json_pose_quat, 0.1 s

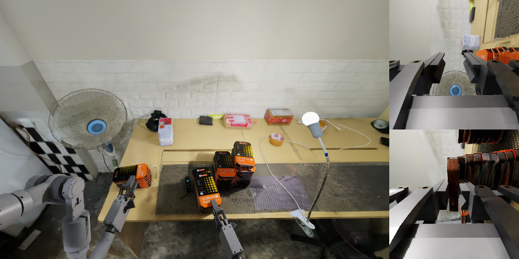R 454 -86 166, 95 31 -6, -7 2 -100, 15. L 550 291 205, 99 -15 1, 1 -3 -100, 33. Base. Camera 103 0 920, 76 0 -65, 0 -100 0
{"right": {"position": [0.454, -0.086, 0.166], "rotation": [0.565, -0.581, 0.437, -0.391], "gripper": 0.015}, "left": {"position": [0.550, 0.291, 0.205], "rotation": [0.457, -0.466, 0.525, -0.546], "gripper": 0.033}, "base": [0.000, 0.000, 0.000]}

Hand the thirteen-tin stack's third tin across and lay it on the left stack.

{"right": {"position": [0.448, -0.086, 0.177], "rotation": [0.569, -0.576, 0.436, -0.392], "gripper": 0.000}, "left": {"position": [0.548, 0.279, 0.213], "rotation": [0.439, -0.448, 0.541, -0.560], "gripper": 0.034}}
